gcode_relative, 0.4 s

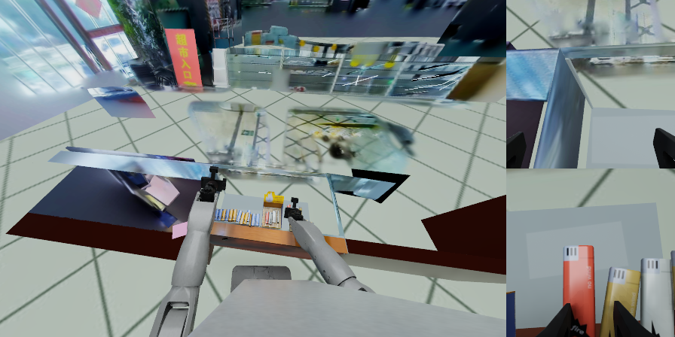R 493 -190 31, 53 -10 -84, -18 -98 0, 29. L 596 293 277, 79 9 -61, -2 -99 -17, 89. Base. Camera 160 60 1003, 58 1 -81, 1 -100 -1

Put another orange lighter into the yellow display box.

T1 G91 G1 X-0.9 Y1.2 Z-1.5 A0.0 B0.1 C0.3 S31.3
